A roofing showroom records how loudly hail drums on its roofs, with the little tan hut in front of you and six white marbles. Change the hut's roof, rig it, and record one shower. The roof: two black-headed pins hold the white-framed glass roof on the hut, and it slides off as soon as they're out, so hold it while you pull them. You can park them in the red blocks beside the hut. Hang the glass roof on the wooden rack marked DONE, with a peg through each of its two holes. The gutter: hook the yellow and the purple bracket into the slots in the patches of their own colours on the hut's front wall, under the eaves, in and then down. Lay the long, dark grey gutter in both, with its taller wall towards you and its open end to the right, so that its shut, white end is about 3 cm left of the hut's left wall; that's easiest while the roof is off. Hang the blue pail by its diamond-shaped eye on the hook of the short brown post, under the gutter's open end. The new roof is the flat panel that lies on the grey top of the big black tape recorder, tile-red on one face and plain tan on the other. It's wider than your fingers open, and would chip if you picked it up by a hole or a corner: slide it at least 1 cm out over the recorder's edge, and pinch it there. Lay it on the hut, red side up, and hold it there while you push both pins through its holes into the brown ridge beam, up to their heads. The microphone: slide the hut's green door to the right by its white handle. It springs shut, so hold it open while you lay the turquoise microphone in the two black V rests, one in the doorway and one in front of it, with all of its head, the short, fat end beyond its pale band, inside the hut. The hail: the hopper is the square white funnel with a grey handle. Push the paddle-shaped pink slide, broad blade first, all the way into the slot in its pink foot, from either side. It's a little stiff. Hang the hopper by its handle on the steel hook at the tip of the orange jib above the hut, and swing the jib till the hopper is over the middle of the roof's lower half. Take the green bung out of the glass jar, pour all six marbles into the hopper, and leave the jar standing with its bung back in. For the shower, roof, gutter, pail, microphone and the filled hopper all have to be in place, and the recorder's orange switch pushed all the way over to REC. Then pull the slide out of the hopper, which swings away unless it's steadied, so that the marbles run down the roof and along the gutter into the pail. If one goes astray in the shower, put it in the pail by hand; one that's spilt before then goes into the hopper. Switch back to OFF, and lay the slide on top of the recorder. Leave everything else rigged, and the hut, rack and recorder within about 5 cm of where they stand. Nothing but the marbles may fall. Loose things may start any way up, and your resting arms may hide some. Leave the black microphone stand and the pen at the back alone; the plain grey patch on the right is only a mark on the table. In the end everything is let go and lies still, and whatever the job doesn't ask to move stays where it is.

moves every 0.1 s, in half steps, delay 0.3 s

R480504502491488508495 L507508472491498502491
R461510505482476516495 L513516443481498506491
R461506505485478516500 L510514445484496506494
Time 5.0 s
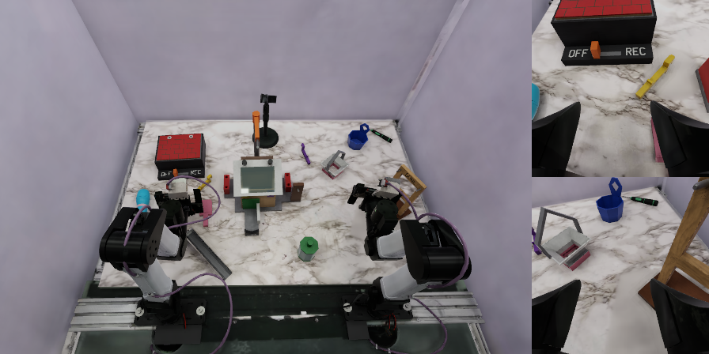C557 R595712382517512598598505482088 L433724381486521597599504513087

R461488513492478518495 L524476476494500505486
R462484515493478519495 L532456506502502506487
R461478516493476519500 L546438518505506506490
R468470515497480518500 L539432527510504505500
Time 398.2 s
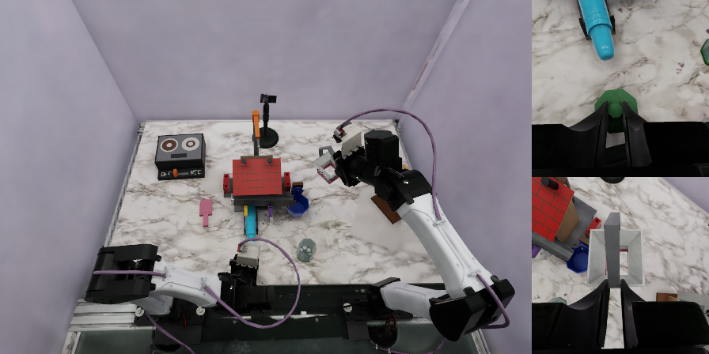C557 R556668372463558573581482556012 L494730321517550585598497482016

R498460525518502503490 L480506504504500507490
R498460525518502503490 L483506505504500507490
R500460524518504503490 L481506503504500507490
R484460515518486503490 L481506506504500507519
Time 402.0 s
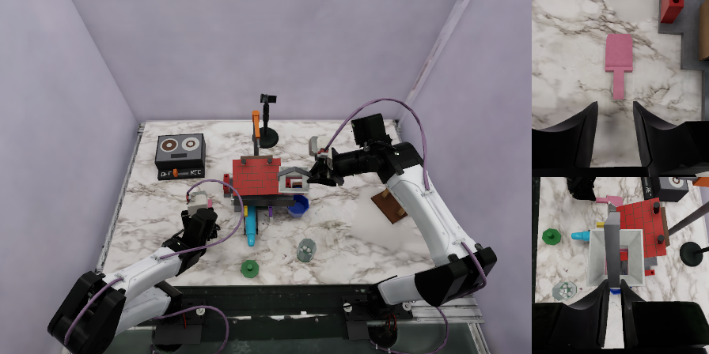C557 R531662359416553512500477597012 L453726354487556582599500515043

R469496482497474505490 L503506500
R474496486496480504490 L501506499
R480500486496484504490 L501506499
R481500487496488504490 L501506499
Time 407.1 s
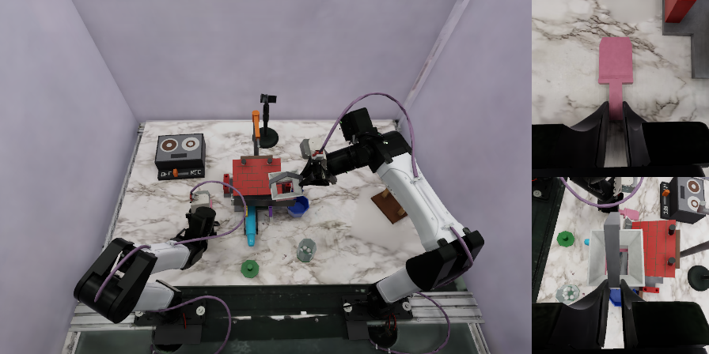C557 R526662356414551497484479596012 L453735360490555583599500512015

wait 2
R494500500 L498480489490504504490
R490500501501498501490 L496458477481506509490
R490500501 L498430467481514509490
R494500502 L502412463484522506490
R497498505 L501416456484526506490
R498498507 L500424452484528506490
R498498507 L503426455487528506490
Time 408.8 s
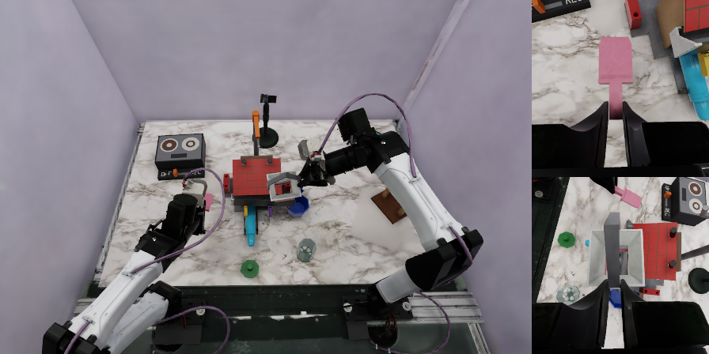C557 R525662355414551496482478596012 L454705351510559580599502486015

L536426495517554501490
L541422495521560500490
L547430496520564501490
L550442493517566501490
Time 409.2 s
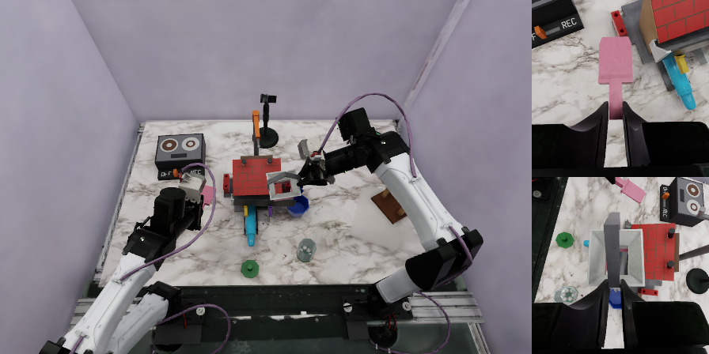C557 R524662356414551496482477596012 L456695351522555581596502472015

L553450491515568502490
L552454489515568502490
L552456486517566501490
L551456485520566501490
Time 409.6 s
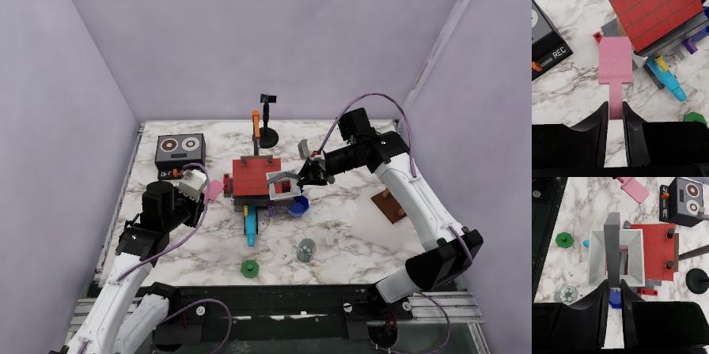C557 R524662356414551496483477596012 L459688352542549577586506449015

L551454482520566501490
L551454482518566500490
L548456482517566501490
L547460477516566500490
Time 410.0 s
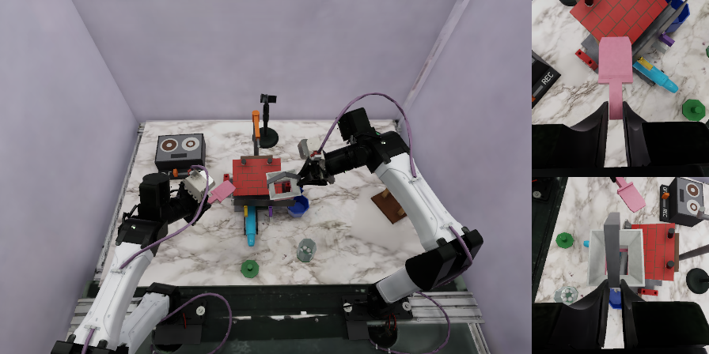C557 R524662356414551496483478596012 L464686352560547565569511428015

L545460476516564500490
L544460472514564498490
L544456480511558498490
L542454487511552498490
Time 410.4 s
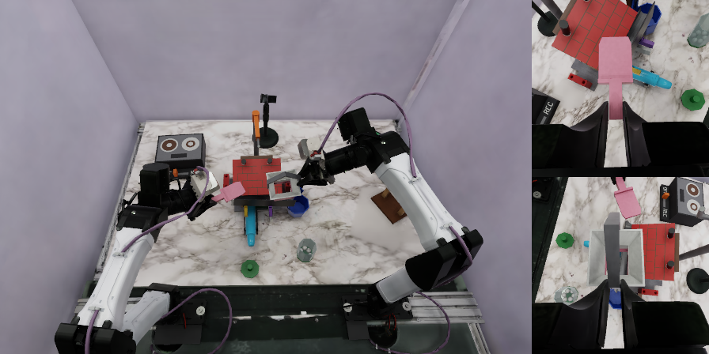C557 R524662356414551496483478596012 L469683352574545549547517413015

L533460486507538496490
L534472481503526495490
L534482478499518493490
L537484478498512491490
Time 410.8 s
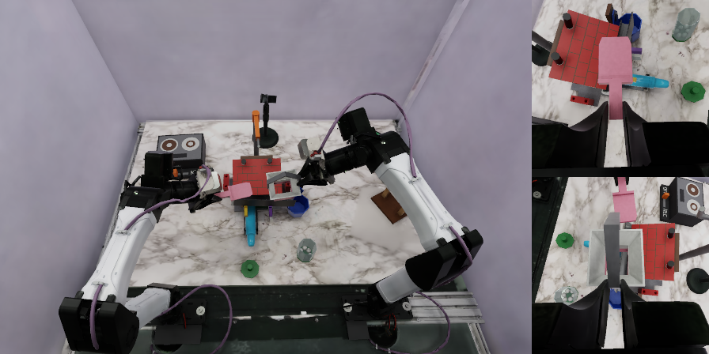C557 R524662356414551496483478596012 L473680354583545533525524406016

L535486485496510493490
L532490488496506493490
L529496490495504494490
L527500492493502495490
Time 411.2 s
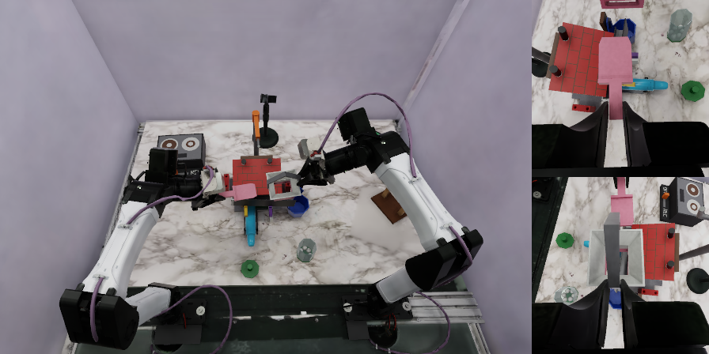C557 R524662356414551496483478596012 L476679354585545529518526405016

L520500493493500495490
L513500494493500495490
L507500493492500497490
L506500492493500498490
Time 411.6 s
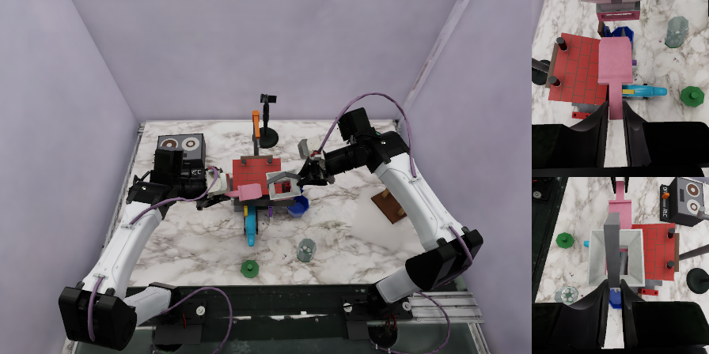C557 R524662356414551496483478596012 L480678353586543527517526405016

L506500492493500498490
L505498490493500498490
L506498489493500498490
L506498489493500498490
